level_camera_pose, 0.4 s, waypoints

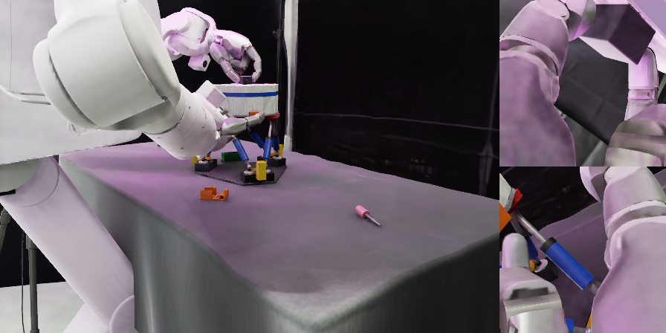R 3 103 954, 74 -36 58, 52 -25 -82, 51, tips -56 -66 199, -53 -127 198, -27 -78 95, -8 -80 90, 11 -87 79. L -12 28 1108, 24 81 -53, 92 -2 39, 31, tips -51 74 194, -50 115 194, -30 81 94, -8 84 90, 10 90 79. Camera 267, 0 22 98, 100 0 0
R501526488574464558552475418051t500500500i500500500m500500500r500500500l500500500 L497507527524581447592498539031t500500500i500500500m500500500r500500500l500500500

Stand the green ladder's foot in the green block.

R501526488574464557552475418054i500501500 L496490540530580448592491538034
